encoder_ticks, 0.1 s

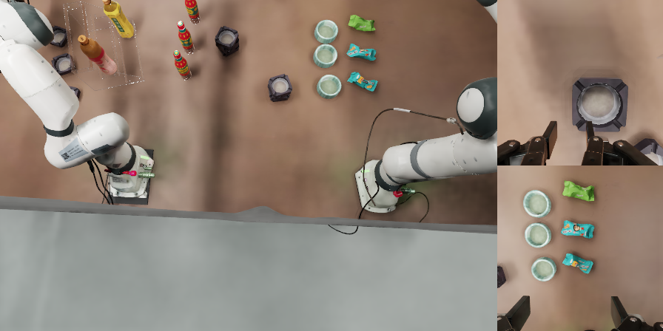R joints 5 -5 1 -97 0 89 4, 508 -465 444, -9 1 -100, 1 -100 -1, 88. L joints 30 40 10 -85 -7 126 58, 559 976 100, -1 1 -100, -28 -96 -1, 36. Camera -202 12 1210, 18 1 -98, 6 -100 0
2103,1996,2064,941,2054,3056,2096,88,2389,2505,2161,1080,1968,3476,2713,36

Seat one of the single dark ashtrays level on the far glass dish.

2103,1996,2064,941,2054,3056,2096,88,2393,2513,2157,1095,1959,3465,2723,36
